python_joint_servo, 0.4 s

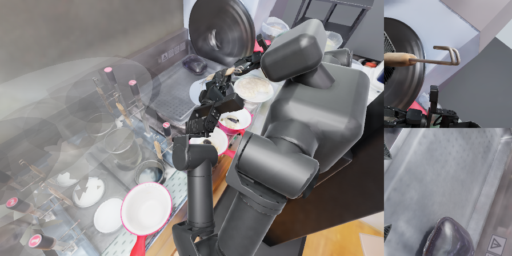R joints 24 -25 -49 -139 -6 53 64, 382 -425 381, 76 32 -56, 47 -87 13, 70. L joints 0 38 -22 -150 1 0 -32, 271 -66 585, 20 -96 18, -64 -27 -72, 14. Camera 35 453 951, 38 -51 -77, -80 -60 0
right.servo_j([0.421, -0.444, -0.847, -2.429, -0.099, 0.925, 1.121])
right.gripper.move(0.070)
left.servo_j([-0.007, 0.655, -0.388, -2.610, 0.016, 0.001, -0.565])
left.gripper.move(0.014)

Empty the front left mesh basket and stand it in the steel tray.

left.servo_j([-0.007, 0.655, -0.383, -2.612, 0.020, -0.004, -0.565])
left.gripper.move(0.000)
